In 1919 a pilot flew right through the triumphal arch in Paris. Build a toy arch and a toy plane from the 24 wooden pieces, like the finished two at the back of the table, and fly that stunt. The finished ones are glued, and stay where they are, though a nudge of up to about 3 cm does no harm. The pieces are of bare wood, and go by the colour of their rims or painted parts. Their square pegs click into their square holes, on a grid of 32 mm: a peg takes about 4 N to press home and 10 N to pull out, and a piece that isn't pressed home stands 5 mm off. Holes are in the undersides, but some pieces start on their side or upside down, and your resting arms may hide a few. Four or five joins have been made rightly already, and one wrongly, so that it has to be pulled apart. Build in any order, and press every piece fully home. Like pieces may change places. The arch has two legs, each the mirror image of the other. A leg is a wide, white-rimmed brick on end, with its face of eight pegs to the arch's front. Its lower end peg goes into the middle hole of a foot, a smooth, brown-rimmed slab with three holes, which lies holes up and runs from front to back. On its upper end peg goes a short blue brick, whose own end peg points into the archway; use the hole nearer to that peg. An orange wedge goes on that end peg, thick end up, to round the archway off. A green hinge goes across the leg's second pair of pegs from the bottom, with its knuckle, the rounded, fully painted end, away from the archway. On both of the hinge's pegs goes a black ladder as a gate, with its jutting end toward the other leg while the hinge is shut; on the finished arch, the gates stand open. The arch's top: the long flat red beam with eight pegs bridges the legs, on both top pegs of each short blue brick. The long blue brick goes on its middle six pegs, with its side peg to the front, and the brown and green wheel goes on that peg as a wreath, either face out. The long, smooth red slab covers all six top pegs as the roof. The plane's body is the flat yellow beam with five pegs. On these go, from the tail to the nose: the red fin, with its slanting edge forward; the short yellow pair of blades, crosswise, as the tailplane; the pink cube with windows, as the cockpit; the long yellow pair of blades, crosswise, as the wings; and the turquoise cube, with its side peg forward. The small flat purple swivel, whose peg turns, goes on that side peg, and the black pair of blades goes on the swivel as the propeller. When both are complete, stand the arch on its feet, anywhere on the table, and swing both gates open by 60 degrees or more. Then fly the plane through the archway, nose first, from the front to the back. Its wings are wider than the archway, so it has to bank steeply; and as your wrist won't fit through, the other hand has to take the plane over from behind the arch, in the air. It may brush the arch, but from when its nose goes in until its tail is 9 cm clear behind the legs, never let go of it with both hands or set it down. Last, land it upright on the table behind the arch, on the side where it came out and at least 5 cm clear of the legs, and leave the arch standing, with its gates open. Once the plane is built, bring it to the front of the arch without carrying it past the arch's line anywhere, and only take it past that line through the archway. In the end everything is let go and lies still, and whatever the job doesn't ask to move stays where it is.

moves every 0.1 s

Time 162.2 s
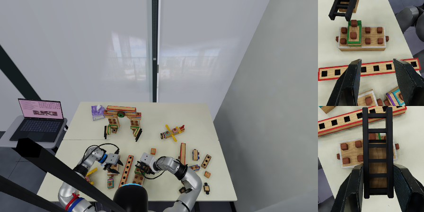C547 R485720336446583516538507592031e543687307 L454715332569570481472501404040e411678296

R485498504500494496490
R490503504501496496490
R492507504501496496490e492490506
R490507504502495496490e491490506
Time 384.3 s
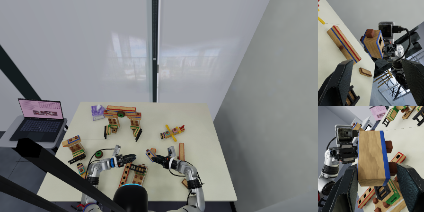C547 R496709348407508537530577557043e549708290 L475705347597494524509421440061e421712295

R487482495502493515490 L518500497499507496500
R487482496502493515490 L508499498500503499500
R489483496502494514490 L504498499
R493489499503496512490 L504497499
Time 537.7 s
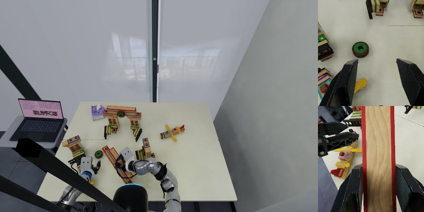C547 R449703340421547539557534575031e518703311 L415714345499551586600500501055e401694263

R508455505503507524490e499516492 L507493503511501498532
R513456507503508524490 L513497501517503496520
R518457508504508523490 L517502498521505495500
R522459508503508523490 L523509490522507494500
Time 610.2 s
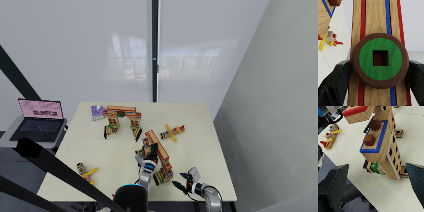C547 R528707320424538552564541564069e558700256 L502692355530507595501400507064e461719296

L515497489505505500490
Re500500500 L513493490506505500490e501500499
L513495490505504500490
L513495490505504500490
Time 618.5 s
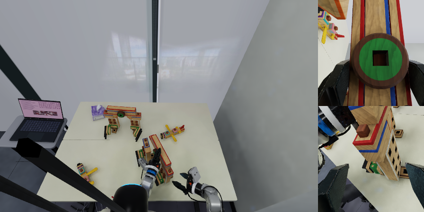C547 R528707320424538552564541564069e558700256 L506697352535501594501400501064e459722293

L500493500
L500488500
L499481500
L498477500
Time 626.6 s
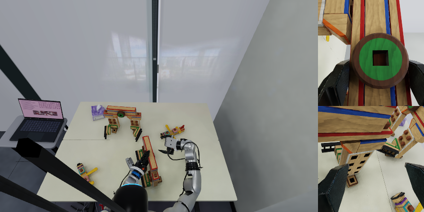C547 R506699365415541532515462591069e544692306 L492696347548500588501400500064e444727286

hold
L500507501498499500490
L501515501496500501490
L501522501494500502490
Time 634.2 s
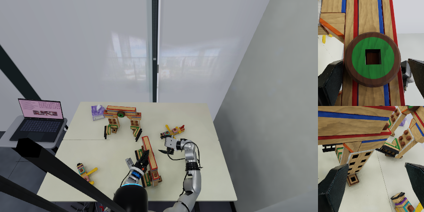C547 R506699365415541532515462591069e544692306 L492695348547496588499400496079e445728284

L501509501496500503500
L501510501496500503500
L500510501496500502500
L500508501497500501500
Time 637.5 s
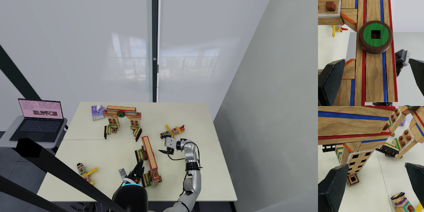C547 R506699365415541532515462591069e544692306 L485697334548500588501400499081e439731274

hold
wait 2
L498495506498499506500
L497491512494498512500
L489491515493497517500
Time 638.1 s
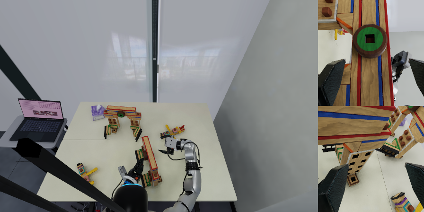C547 R506699365415541532515462591069e544692306 L484694337547505588509400501081e440729281

L481498515491497520500
L475501513493497522500
L472499512495497521500
L472494510500497520500
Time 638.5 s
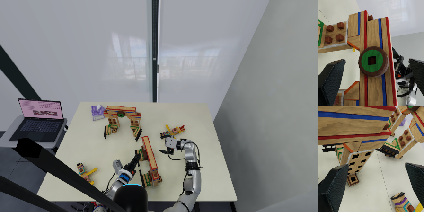C547 R506699365415541532515462591069e544692306 L477693340541520589531405507081e435722292

L473488509504498519500
L473482508509495517500
L472479509511493515500
L472478509512491514500e476478503
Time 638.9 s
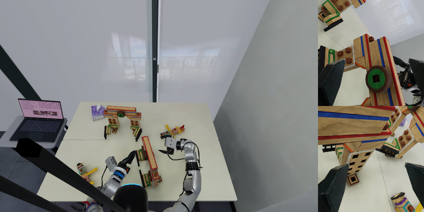C547 R506699365415541532515462591069e544692306 L467688343530520593554416500081e425714295

L472478508512491515500e475477501
L475479506512491515500
L477480505511491515500
L477480504511491517500
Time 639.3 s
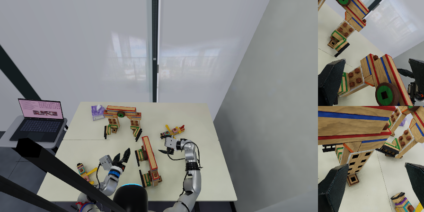C547 R506699365415541532515462591069e544692306 L459682345518512598570429496081e417707295

L476480504511491518500e480476494
L478482503510491518500e481476493
L481483502509492518500
L484486501507493518500
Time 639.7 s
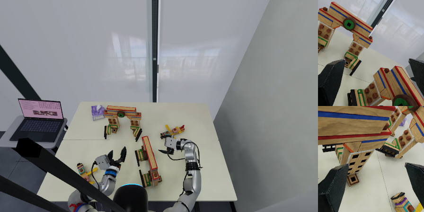C547 R506699365415541532515462591069e544692306 L453678345509506599584445495081e412701293

L484487501507492520500
L485488501506493520500
L486490501506493520500
L489492501505495521500
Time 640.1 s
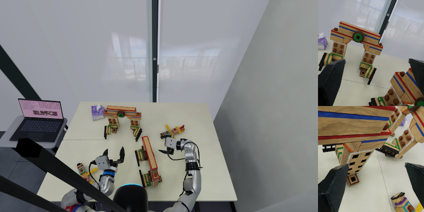C547 R506699365415541532515462591069e544692306 L449675345502501600596471498081e408694290

L493493501505496521500e492479492
L496496504503498521500e493479493
L498500507501500521500
L499508512496501520500
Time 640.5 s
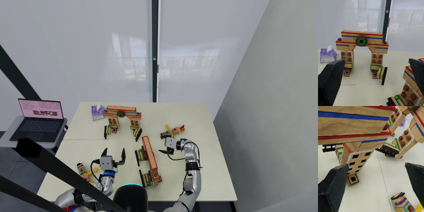C547 R506699365415541532515462591069e544692306 L450676345504500600600498496081e406688288

L497511515494501519500
L498518517491503517500
L498523517488504516500
L500526516486505514500
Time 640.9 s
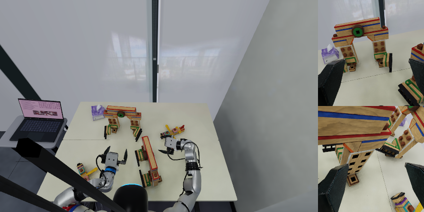C547 R506699365415541532515462591069e544692306 L452684350510513599597519487081e406686289

L502528515485506512500
L505532513484507508500
L506533511483508506500
L509532508483508503500
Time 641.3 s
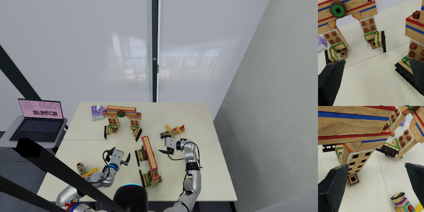C547 R506699365415541532515462591069e544692306 L455697352519535592592526471081e408686291

L511531507482508502500
L514531504482509499500
L515530502482509498500
L516527499484508496500
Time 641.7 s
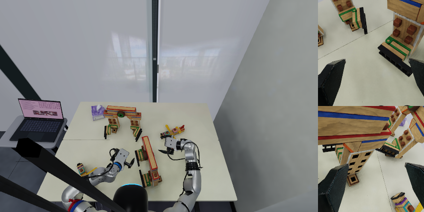C547 R506699365415541532515462591069e544692306 L461709352528553580588519456081e410688295

L516522499486507495500
L513514500489505495500
L509511503493502496500
L507507505496501496500
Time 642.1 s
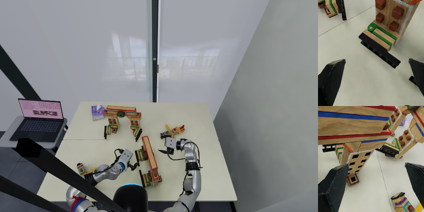C547 R506699365415541532515462591069e544692306 L467720350537565566584507446081e413691298

L506504507498500496500
L503502509499499497500e506510504
L502500509e506510504
L501498509501498498500
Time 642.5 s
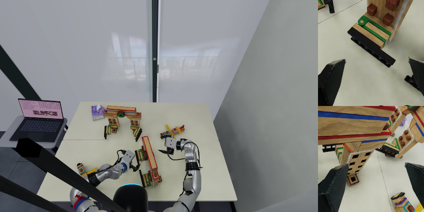C547 R506699365415541532515462591069e544692306 L469724349540568562583503444081e415695299

L500495510502498498500
L501497509501499497500
L501497508500499497500
L499496507
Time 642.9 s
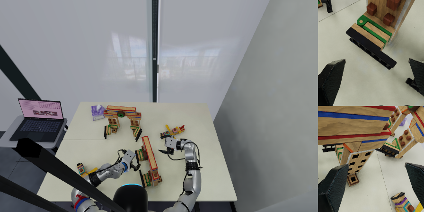C547 R506699365415541532515462591069e544692306 L470726350541568560582501443081e415696300

L499493507
L498491507502498499500
L498491507503498499500
L499491507503498498500e502503501
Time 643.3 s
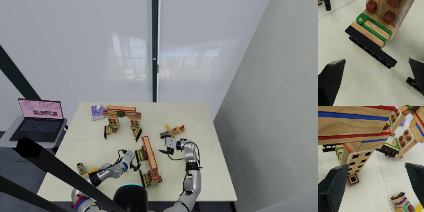C547 R506699365415541532515462591069e544692306 L470726350541569560582501443081e416696300

L499490507503498498500
L499491506502498499500
L497495504
L499498502
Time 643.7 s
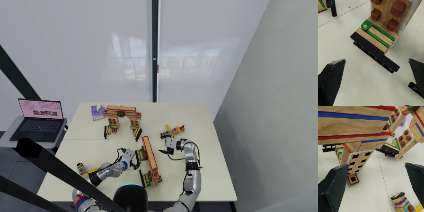C547 R506699365415541532515462591069e544692306 L469724352540567562583502445081e416696300

hold
hold
hold
hold
L503509503500500499500
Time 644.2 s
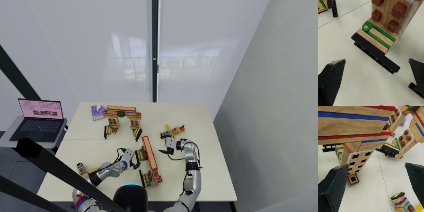C547 R506699365415541532515462591069e544692306 L470724352540567562583501445081e416697300

L506517507
L506521511501499499500
L504521512
L502517510
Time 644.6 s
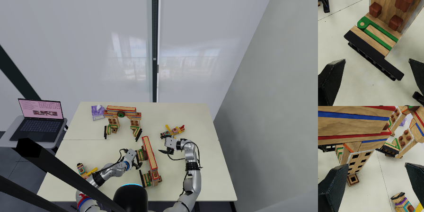C547 R506699365415541532515462591069e544692306 L472731355541567562584499445081e418700301

L501514508
L496508503500499501500
L491504500500498501500
L484501497500496501500
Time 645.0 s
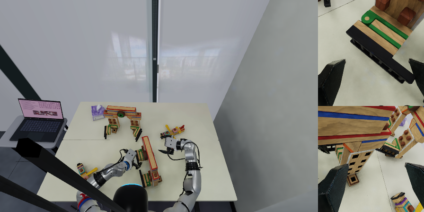C547 R506699365415541532515462591069e544692306 L470734356540567562585500447081e418702300

L480499496501493500500
L475498497501490500500
L472497498501488500500
L471497502501487500500
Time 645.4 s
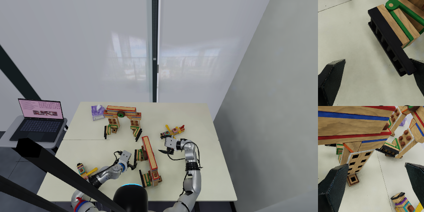C547 R506699365415541532515462591069e544692306 L461734355532568566590500457081e415702296

L470497506501486500500
L471497511501484500500
L471498515501481500500e501507497
L475498518501479500500e507510503
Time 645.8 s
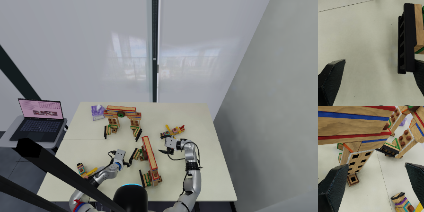C547 R506699365415541532515462591069e544692306 L452734358519567571597499475081e413702294

L480498519501481500500
L484498516501485501500
L489498514501488501500
L492498513501489501500
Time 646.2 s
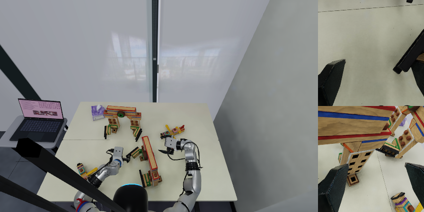C547 R506699365415541532515462591069e544692306 L448734363506568574600500492081e417705296

L494498512501490500500
L495498510501492500500
L496498509501493501500
L497498507501495501500e508505504
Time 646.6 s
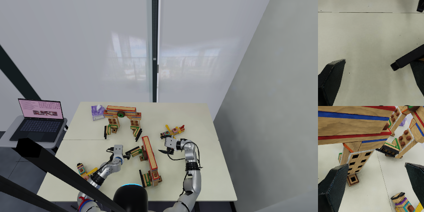C547 R506699365415541532515462591069e544692306 L447734366500568574600499501081e419705298

L498498504501497501500e506505502
L498497500
L498498496
L500498495
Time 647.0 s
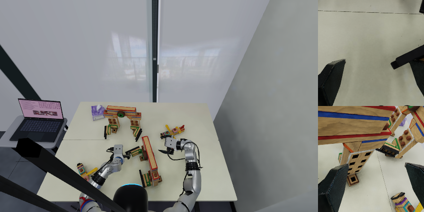C547 R506699365415541532515462591069e544692306 L447734366499568574600499503081e420707298

L501498497
L501497499
hold
hold
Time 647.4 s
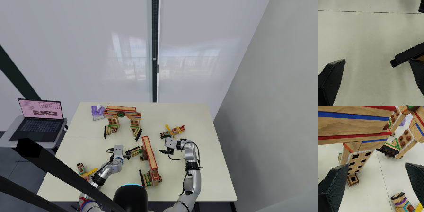C547 R506699365415541532515462591069e544692306 L447734365498567574600500503081e420707298

L500492500
L500486500
L500477501
L500472502
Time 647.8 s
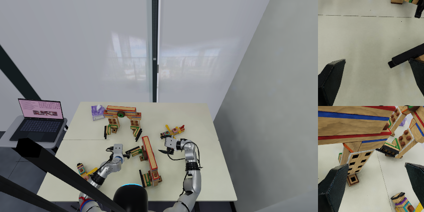C547 R506699365415541532515462591069e544692306 L447731365498567574600500503081e420706299

L490466515503498496500
L480465525505496493500e503485510
L469461532507495491500e501483509
L465458534510495492500
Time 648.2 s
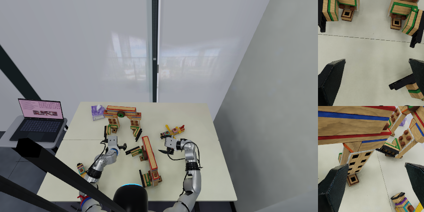C547 R506699365415541532515462591069e544692306 L441716374501562579599490506081e420699303

L462453532512497494500
L462452530514498495500
L464450525516501497500
L467449522517503499500
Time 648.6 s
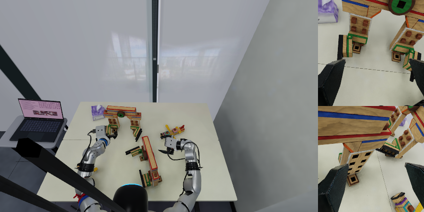C547 R506699365415541532515462591069e544692306 L429698385505547588598482504081e419689304

L473449516518507504500
L479451512518509507500
L488458507516512510500
L495462504515513511500
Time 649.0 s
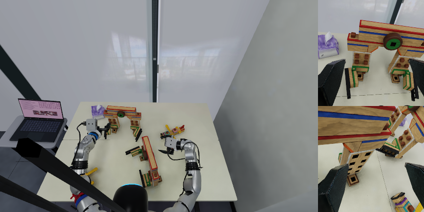C547 R506699365415541532515462591069e544692306 L423680389515527595598487488081e417681303

L502470500512515513500
L507475497511515514500
L513481495508516516500
L517485494507517516500
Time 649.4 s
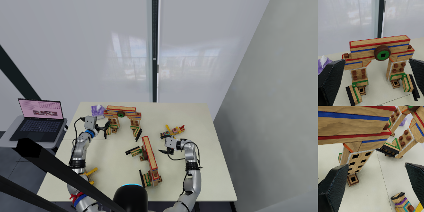C547 R506699365415541532515462591069e544692306 L427671388530519593595503468081e417678303

L520491493505517516500
L520496492504517516500
L522500490503517516500
L523502489503517517500
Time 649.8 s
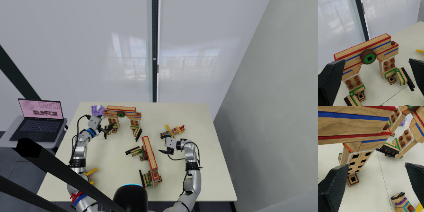C547 R506699365415541532515462591069e544692306 L435670385547521586584520449081e417676303

L524505488502517517500
L526506487502518517500
L525510486500518516500
L526512485500518516500
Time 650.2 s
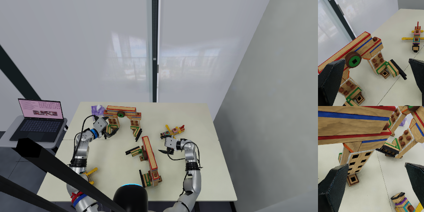C547 R506699365415541532515462591069e544692306 L444672380560529575566534433081e417675303

L525515484499518516500
L526516483499519516500
L525518483498519516500
L524518482498518516500
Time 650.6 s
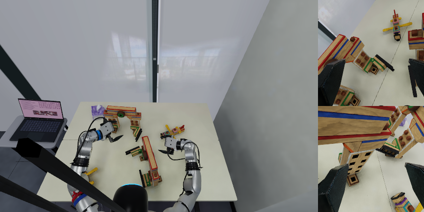C547 R506699365415541532515462591069e544692306 L452678374569542559543542420081e418675303

L522521481498518516500
L521522479498518515500
L520522479497519515500
L519524478497519515500
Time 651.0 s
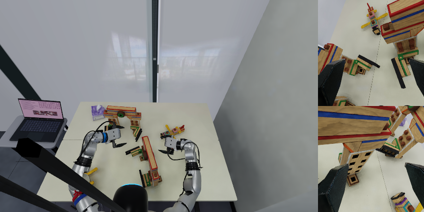C547 R506699365415541532515462591069e544692306 L460685366572555542517544412081e419675304

L517526478496518515500
L515524477497518515500
L514526477496518515500
L513527476496519514500
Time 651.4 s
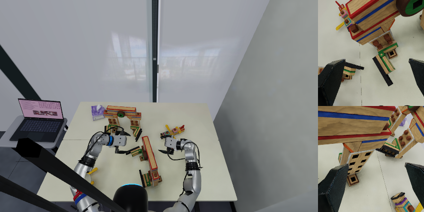C547 R506699365415541532515462591069e544692306 L465694358569568523490541409081e420676305

L512527475496519514500
L510527475496519514500
L508527475496519513500
L507528474496519513500
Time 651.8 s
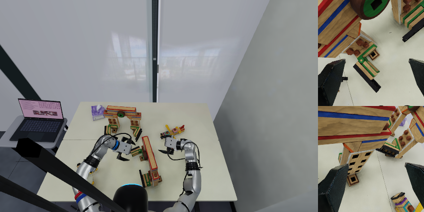C547 R506699365415541532515462591069e544692306 L469703349561579504464533413081e421677306

L506529473496520513500
L506529473496520512500
L505529473496520511500
L504527475497518510500e504498502
